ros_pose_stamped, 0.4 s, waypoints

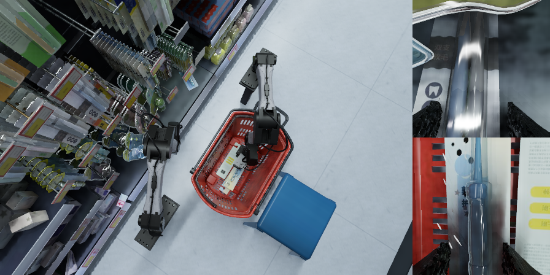R -184 -61 94, -10 35 -93, 100 2 -10, 44. L 288 86 193, 75 0 -66, -3 -100 -2, 55. Camera -89 173 1488, 11 -16 -98, -84 -55 0
right_pose: {position: {x: -0.1845, y: -0.0612, z: 0.0944}, orientation: {x: -0.696, y: -0.695, z: -0.090, w: 0.159}}
right_gripper: {position: 0.0438}
left_pose: {position: {x: 0.2881, y: 0.0855, z: 0.1931}, orientation: {x: -0.911, y: 0.016, z: -0.413, w: 0.005}}
left_gripper: {position: 0.0546}

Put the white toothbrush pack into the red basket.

right_pose: {position: {x: -0.1843, y: -0.0617, z: 0.0941}, orientation: {x: -0.696, y: -0.694, z: -0.091, w: 0.158}}
right_gripper: {position: 0.0440}
left_pose: {position: {x: 0.2934, y: 0.0881, z: 0.2002}, orientation: {x: -0.909, y: 0.013, z: -0.416, w: 0.002}}
left_gripper: {position: 0.0541}
